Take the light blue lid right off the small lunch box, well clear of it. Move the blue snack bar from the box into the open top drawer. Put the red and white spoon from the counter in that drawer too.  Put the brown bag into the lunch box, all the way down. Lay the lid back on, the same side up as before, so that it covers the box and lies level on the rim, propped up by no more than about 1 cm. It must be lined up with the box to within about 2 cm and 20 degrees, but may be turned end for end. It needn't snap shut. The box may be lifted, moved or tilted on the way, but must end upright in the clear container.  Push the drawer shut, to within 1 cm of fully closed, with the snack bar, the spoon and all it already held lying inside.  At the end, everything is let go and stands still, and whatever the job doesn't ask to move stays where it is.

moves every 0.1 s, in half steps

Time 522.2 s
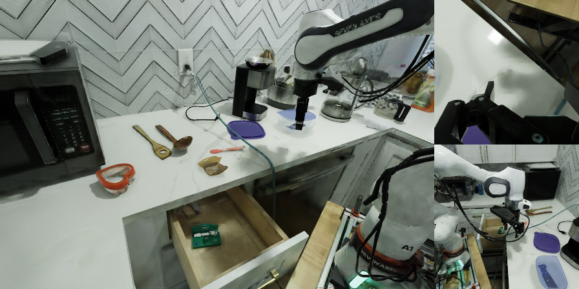C532 R579582421513599499463504407087e618487315

R519490602495454512500e449486564
R523492603498454511500e452488567
R528492605498452511500e456490571
R532494606499452510500e460492572
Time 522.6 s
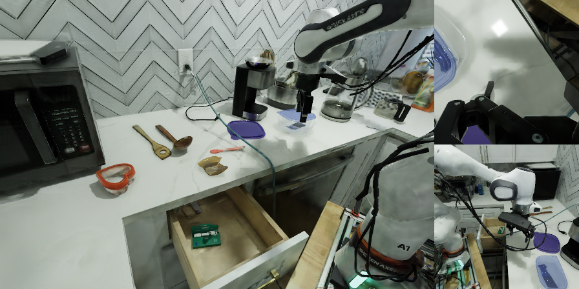C532 R584581435508600500485501401087e612485323

R535496606501452511500e466496574
R539498604502454510500e472498574
R542500601502456510500e476500572
R543500597505458510500e480502571
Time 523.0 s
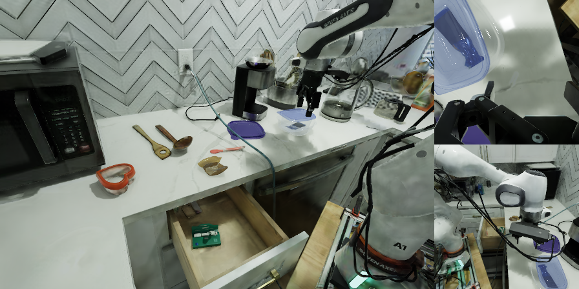C532 R591581448504600502508502400087e609485332

R542500591505460510500e484504566
R543500584506462508500e490504563
R541500577505466507500e494506558
R537500570506470505500e496506553
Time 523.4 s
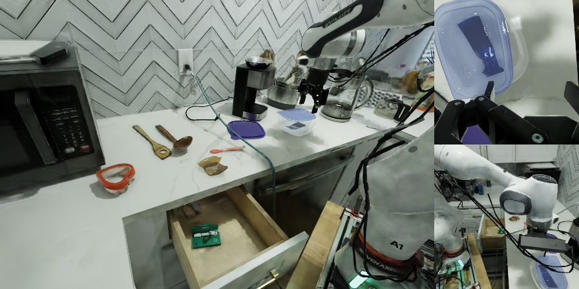C532 R599582458501600504525504403087e607485339

R532500563506474505500e499506547
R526500555506478505500e500506540
R520498544505482507500e499504531
R512496535503486505500e500504524
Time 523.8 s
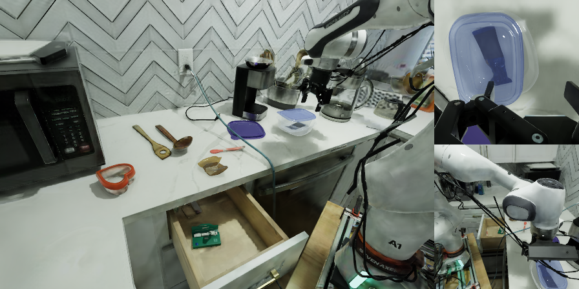C532 R604582464499600506535506406087e607486344

R504496525503492505500e500502516
R497496519503494503500
R494496516
R494494513
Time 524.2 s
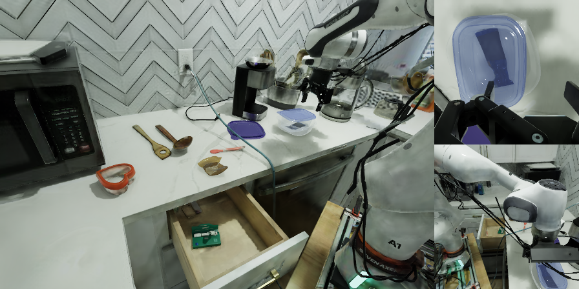C532 R604582465499600506537506407087e607486345

R497494513
R498496511
R501498508
R499500504
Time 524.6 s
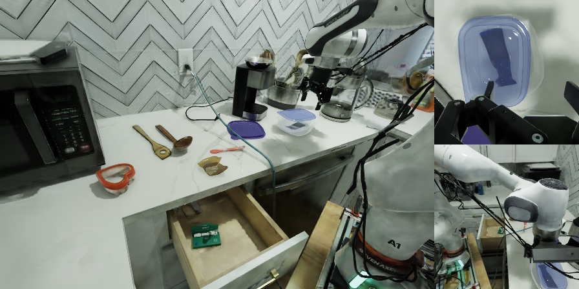C532 R604582467498600507538508408087e607486346

hold
hold
hold
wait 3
R504520498500500500460
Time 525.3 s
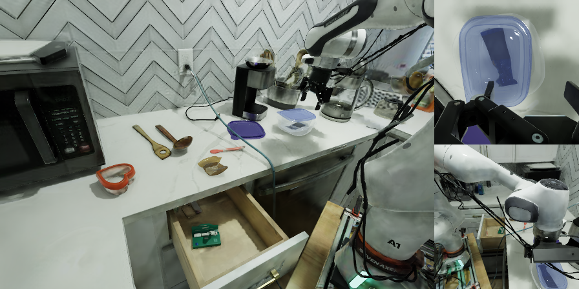C532 R604582467497600507538508408085e607486346

R506538500500500500460
R507542498500500500460
R507548495500500500460
R507546493500498500462
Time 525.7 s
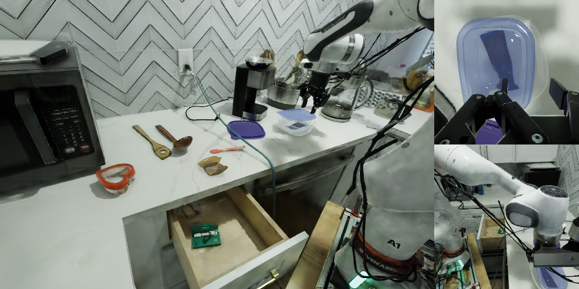C532 R604587468497600507538508408051e607487348

R505540491500498500472
R504528490500498500480
R504524490500500500490
R504522490
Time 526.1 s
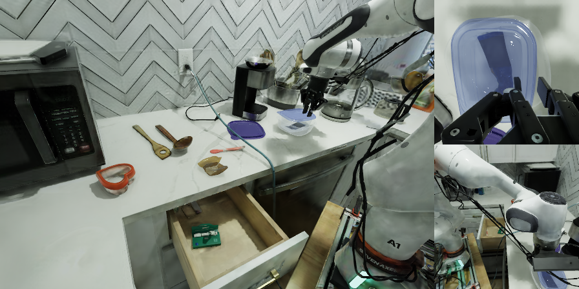C532 R605591468497600507538507408027e607487350

R502524489
R502520489
R502518489
R501518490
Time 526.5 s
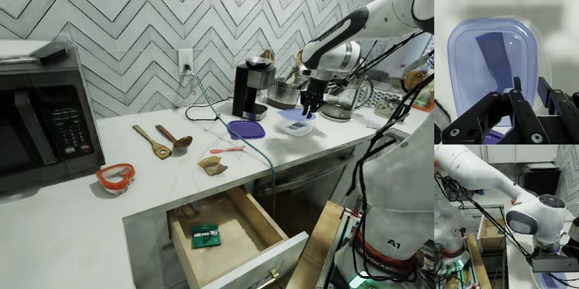C532 R605593468497600507538507408027e607487351

R501518490
R501518490
R501516490
R501512490
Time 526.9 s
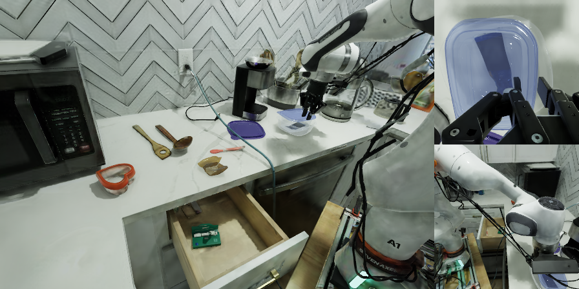C532 R605595468497600507538507408027e607487351

R501508490
R501506490
R501506490
R501506490
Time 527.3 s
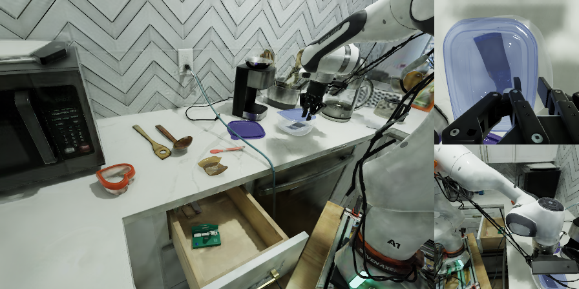C532 R605595468497600507538507408027e607487351

R499502492
R501500493
R501498493
R501498493
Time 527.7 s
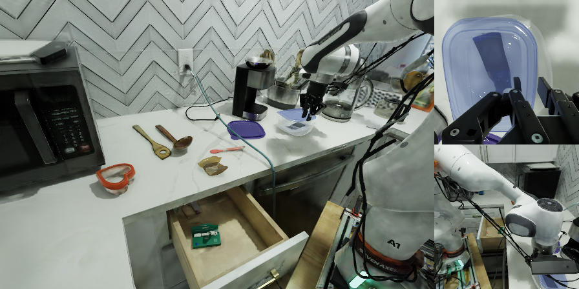C532 R605596467497600507538508408027e607487351

R500498494
R501500496
hold
hold
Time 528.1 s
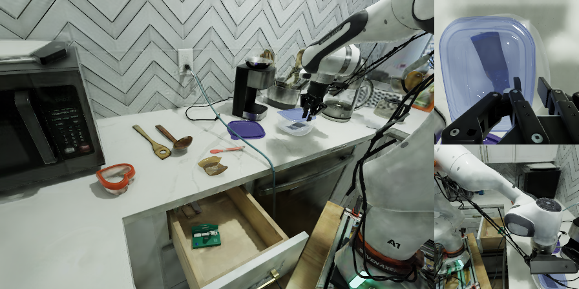C532 R605596467497600507538508408027e607487350

hold
hold
hold
R499500501500500500472
R499500501500500500472
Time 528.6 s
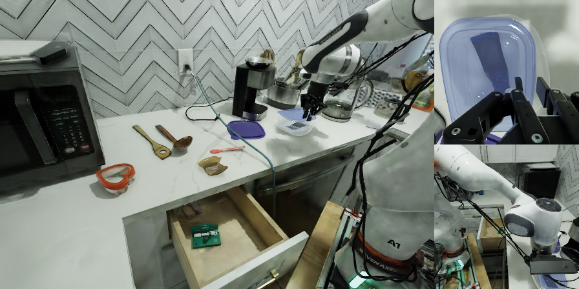C532 R605596467497600507538508408020e607487350

R499500501500500500475
R499500501500500500485
R497500500500500500487
R497500500500500500487
R499500501500500500487
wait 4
R499470499
R497438497
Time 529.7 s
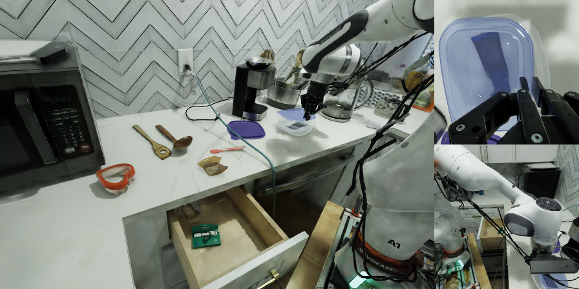C532 R605595467497600508538508408012e607487349

R484434470
R473438444
R475456441
R468476424
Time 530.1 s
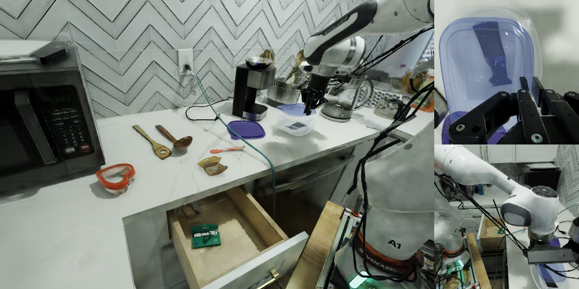C532 R602587462497600508540509409012e607486343

R466492411
R463498403
R458500396
R458498396
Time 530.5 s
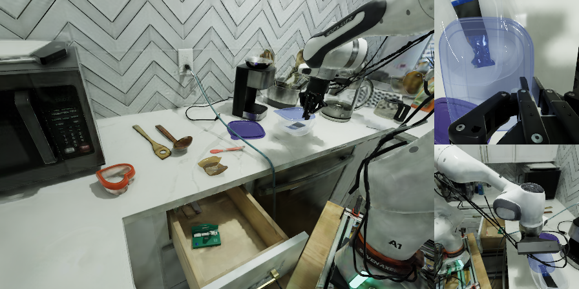C532 R596588450497600507540507409012e607485333

R460496398
R460496398
R461498399
R461498402
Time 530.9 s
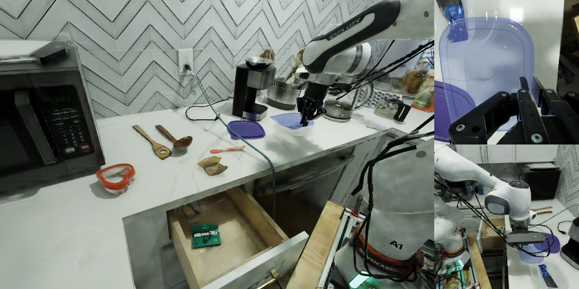C532 R589589437496600506540507409012e608486321

R465510407
R466522411
R476542431
R484558451504506498490
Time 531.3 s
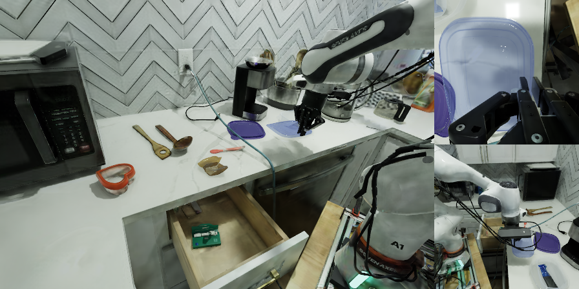C532 R584594425496600506540507409012e608487311

R494568473504506498490
R499568489504506498490
R500560497
R497540503
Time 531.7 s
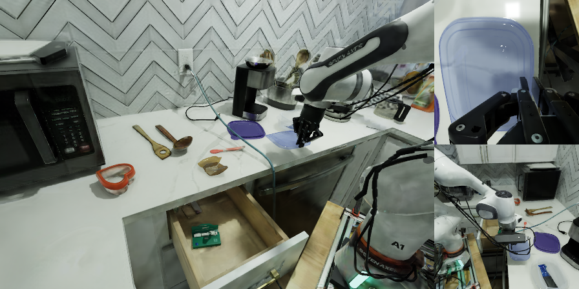C532 R584604421496600507540508409012e608487312

R495534506
R492528509
R492526509
R493524507
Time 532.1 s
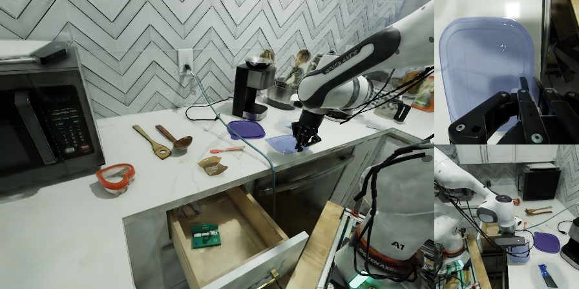C532 R584608421496600507539508408012e608486315

R493522507
R493516507
R493514507
R493516507
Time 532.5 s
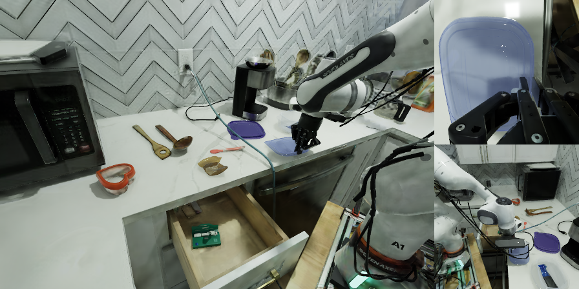C532 R584611422496600507539508408012e607486317

R493514507
R492510506
R492506506
R492502506
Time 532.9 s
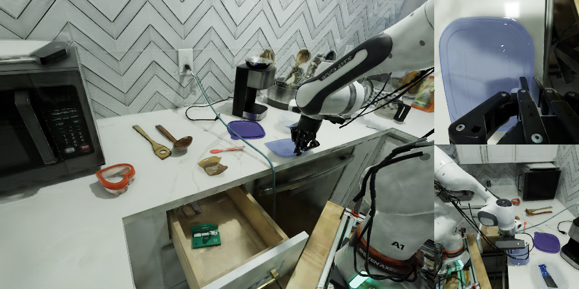C532 R584613421496600507539508408012e607486318

R493500507
R493498507
R495500506
R498500506
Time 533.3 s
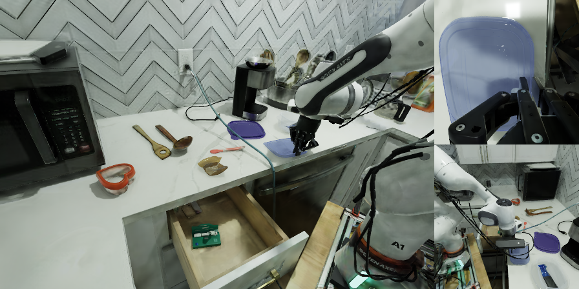C532 R583613422497600508539508408012e607486319

R500498506
R502498504
R503498505
R503498505
R503498505
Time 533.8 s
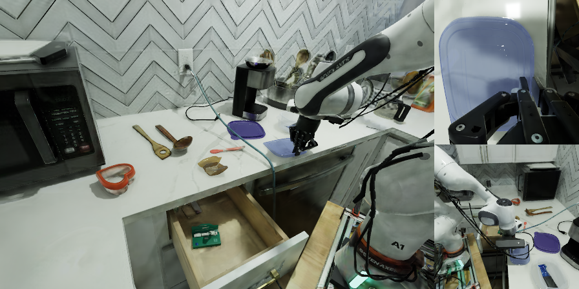C532 R583613422497600508538508408012e607486319

R502498504
hold
hold
hold
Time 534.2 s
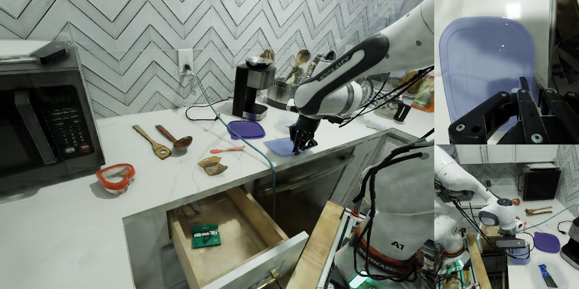C532 R583613423497600508538509408012e606486319

hold
hold
R503500497497498500516
R503500497497498500516
R503500497497498500515
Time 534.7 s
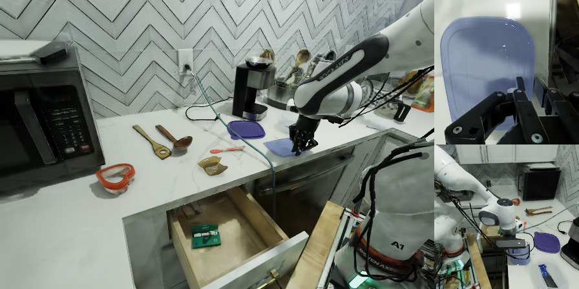C532 R583613423497600508538508408024e606486319

R503500497497498500508
hold
hold
hold
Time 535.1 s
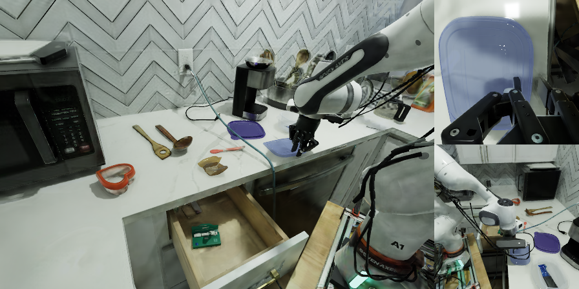C532 R583613422497600507538508408028e606486320

hold
hold
hold
hold
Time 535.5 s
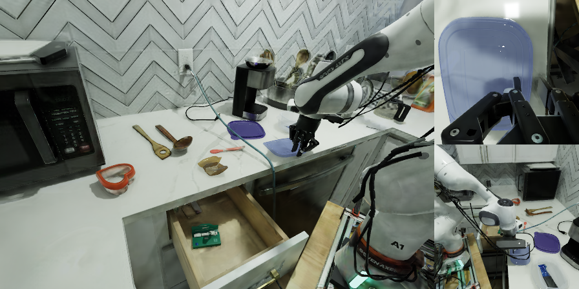C532 R584613422497600507539507408028e607486319

R500462503500500503500
R502426507499500504500
R512398526495500517500
R521384543492498530500
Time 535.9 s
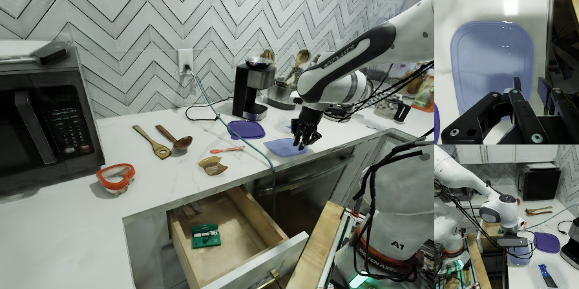C532 R585604425493600504539506408028e608486318

R530392559488498543500
R535408572484496548500
R535438581484496548500
R532464590483496544500
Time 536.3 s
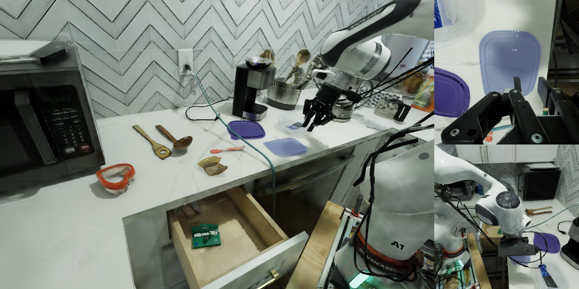C532 R592589433469595498537510408028e612485322

R522488581485496532500
R524502585485496529500
R524508588483496531500
R526508585485496529500
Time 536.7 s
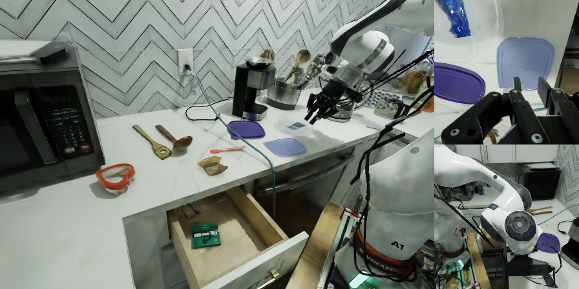C532 R597587444453588491537510408028e612485339

R534510591486496531500
R537512591486496531500
R535512587486496531500
R525512568490496520500
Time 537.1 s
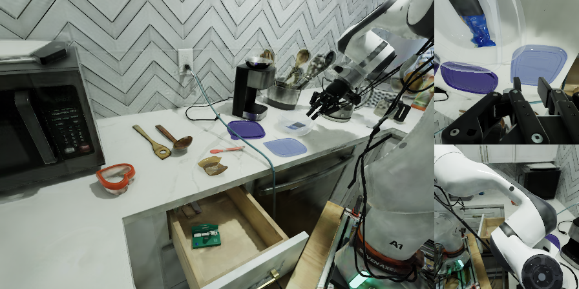C532 R602587455440579486537511408028e612489357

R521512561490498518500
R513508552490498515500
R511504547492498515500
R514504542494498513500
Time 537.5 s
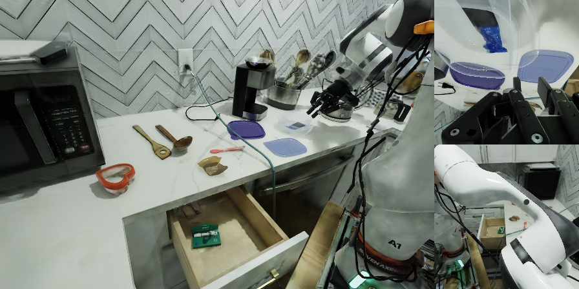C532 R605588461434573482537511408028e613494369

R512506535494500510500
R510506531495500509500
R507506528495500509500
R506506527495500509500
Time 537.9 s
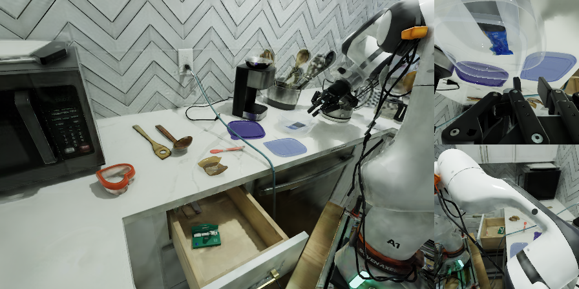C532 R607588465431569480537511408028e615498375

R506506524493500507500
R506506521495500506500
R501506517
R498506511
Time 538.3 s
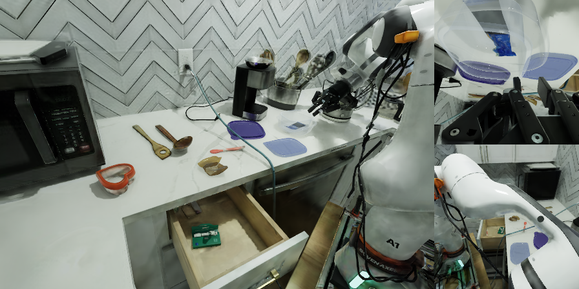C532 R608588467429567479537511408028e616500378

R495504509
R493502505
R495502503
R496502502
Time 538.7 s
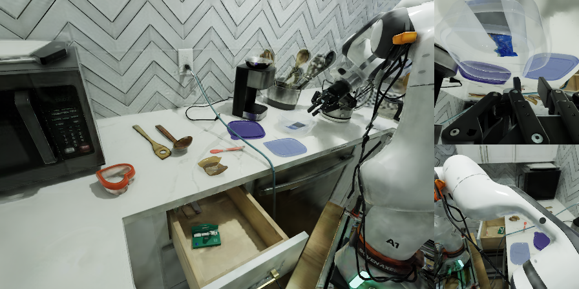C532 R608589468429567479538511408028e616501379

hold
hold
hold
hold
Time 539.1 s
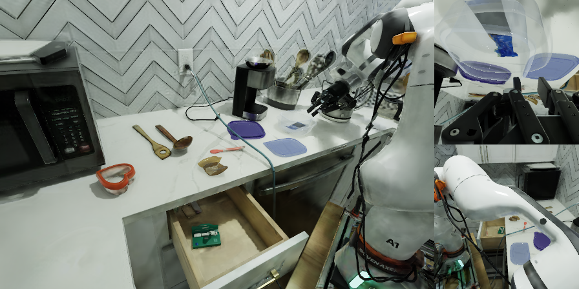C532 R608589468428566479538511408028e616501380

hold
hold
hold
R500522500
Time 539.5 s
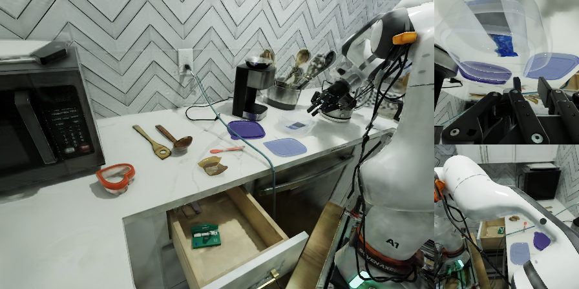C532 R608589468428566479537510408028e616501380

R500544500
R500550500
R499552501
R500542503
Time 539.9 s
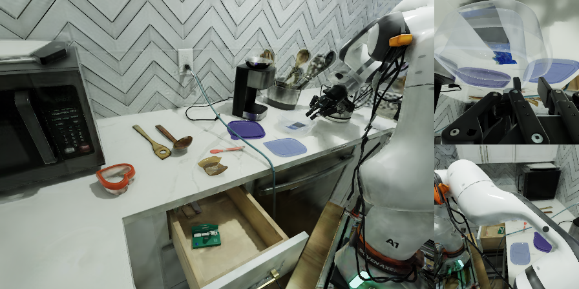C532 R608594468428566477537508407028e616503382

R501534501
R503522500507500498500
R503516500508500499500
R503512500508500499500
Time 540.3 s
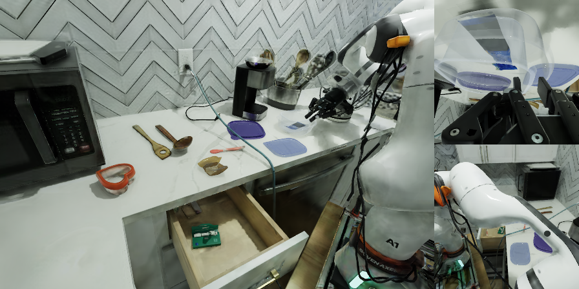C532 R608596468428566477536507407028e616504383

R501510499508500499500
R501512499506498500500
R500512497506498500500
R498510496506498500472
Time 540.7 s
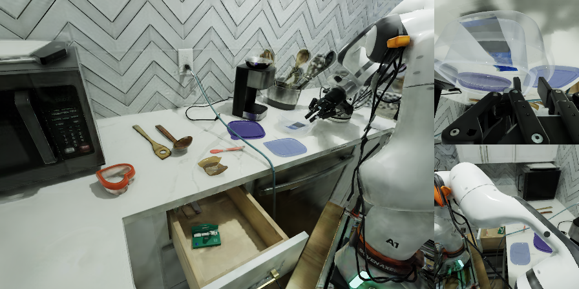C532 R608597469428566478537509407026e616504383

R498506496504500498472
R498502496503500500475
R498496496501500501485
R498492496500500500493
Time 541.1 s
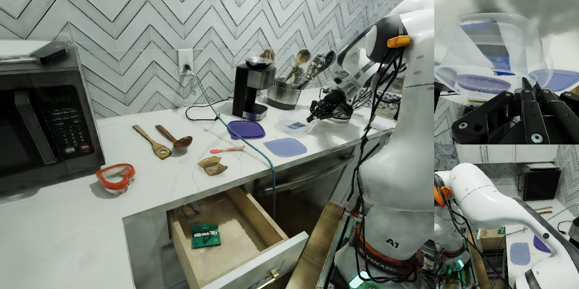C532 R608598468428566478537510408005e616504383

R500492497500500500495
R499492499500500500495
R499496499500500500495
hold
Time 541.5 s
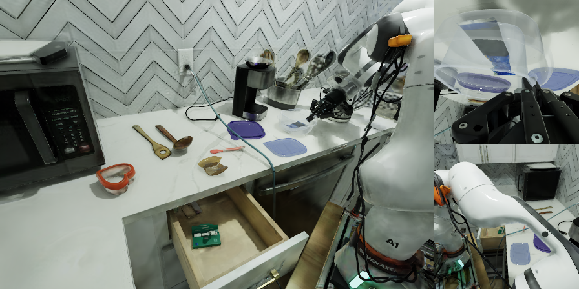C532 R608597468428566479537511408005e616503382

hold
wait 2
R500462500
R500424500
R500388500
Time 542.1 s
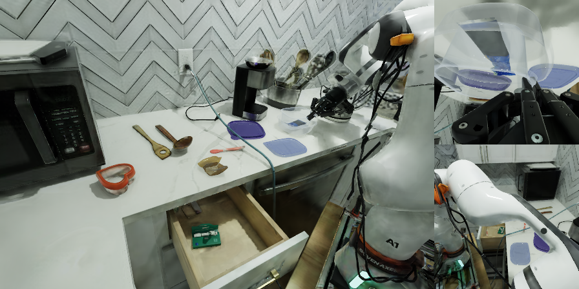C532 R607593468428566480537512408005e616502380

R501364499
R507358498
R511362496494500498495
R515406495493500496495
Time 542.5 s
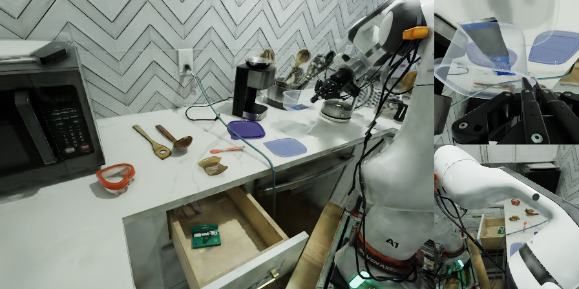C532 R606573469427566482536514408005e616497374

R517450496493498496495
R515486495491498495495
R514504496491498495495
R514506496491498495495
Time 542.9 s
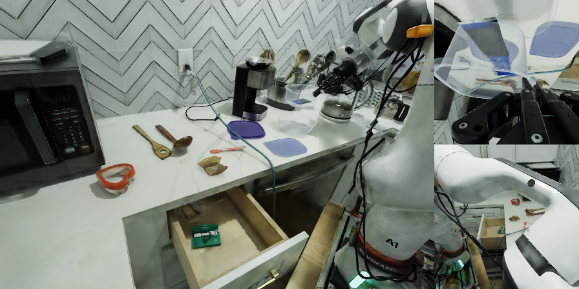C532 R606568468427566482535514407005e616497373

R514506496491496495495
R511504499493496496495
R510502504
R507502507
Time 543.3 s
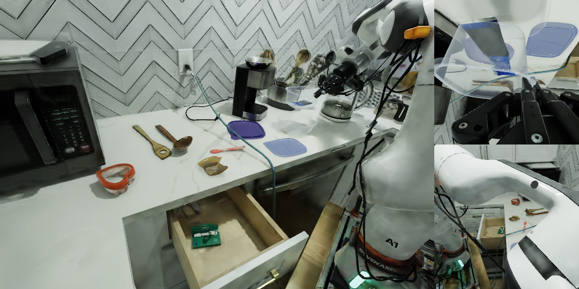C532 R607569468428566479537510408005e617497374

R504500504
hold
hold
hold
